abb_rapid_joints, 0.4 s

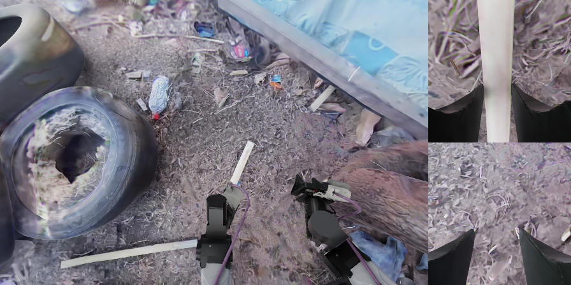R joints 14 99 31 37 43 21, 385 -242 136, 77 -51 -38, -54 -84 2, 52. L joints -20 118 68 -20 10 22, 371 80 58, 26 -28 -93, -69 -73 3, 32. Camera 494 36 719, 21 -2 -98, -33 -94 -5
T_ROB_R: MoveAbsJ [14.2,99.0,31.3,36.7,43.2,21.2], vmax, fine, tool0;
T_ROB_R: g_MoveTo 52.0;
T_ROB_L: MoveAbsJ [-19.9,118.3,68.2,-20.2,10.1,21.5], vmax, fine, tool0;
T_ROB_L: g_MoveTo 32.2;

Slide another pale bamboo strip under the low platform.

T_ROB_R: MoveAbsJ [22.5,83.6,22.3,28.5,44.0,23.3], vmax, fine, tool0;
T_ROB_R: g_MoveTo 56.1;
T_ROB_L: MoveAbsJ [-24.6,119.3,74.7,-20.8,3.9,8.2], vmax, fine, tool0;
T_ROB_L: g_MoveTo 0.0;
